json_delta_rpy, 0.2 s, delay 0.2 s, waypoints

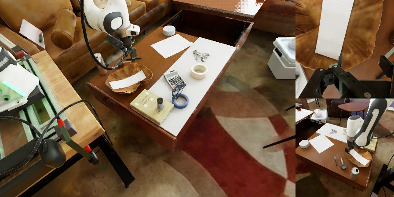R 532 113 117, -2 -1 -100, -1 100 -1, 73. Camera 149 -591 699, 35 51 -79, 76 -65 -9

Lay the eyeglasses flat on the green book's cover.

{"arm": {"position": {"x": 16.4, "y": -56.6, "z": -2.2}, "rotation": {"roll": 0.7, "pitch": -1.0, "yaw": 3.9}, "grip": 0.85}}
